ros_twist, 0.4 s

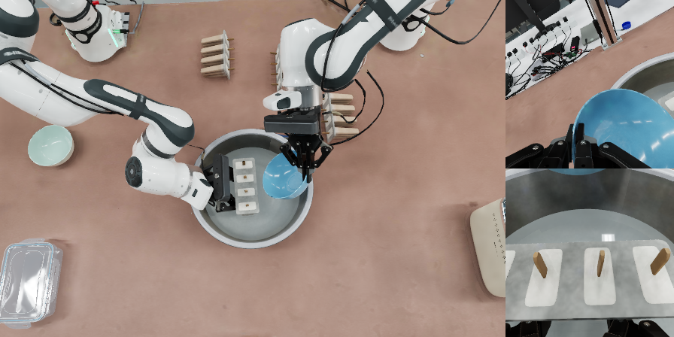R 556 -25 33, -4 67 -75, 100 5 0, 61. L 575 146 218, 78 6 -62, -25 -88 -40, 7. Camera 830 29 1042, -32 -2 -95, 2 100 -3

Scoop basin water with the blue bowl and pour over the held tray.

right_twist: {linear: {x: -0.001, y: 0.000, z: 0.000}, angular: {x: 0.00, y: 0.00, z: 0.00}}
right_gripper: {position: 0.021}
left_twist: {linear: {x: -0.003, y: -0.020, z: -0.065}, angular: {x: 0.30, y: -0.06, z: 0.01}}
left_gripper: {position: 0.000}
